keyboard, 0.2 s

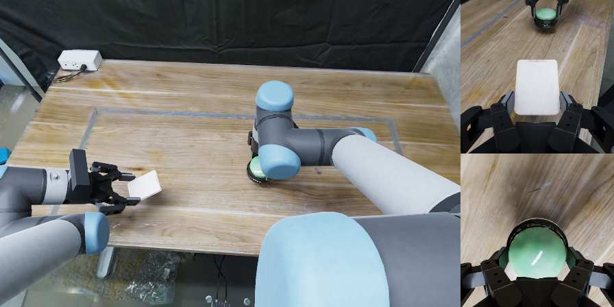R 92 727 419, 0 100 0, 45 0 -89, 73. L -249 667 318, 72 64 27, 36 0 -93, 59. Camera 794, 0 84 54, 100 0 0

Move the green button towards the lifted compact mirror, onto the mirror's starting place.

R> a28 f4 s12 e3 x22 L> x12
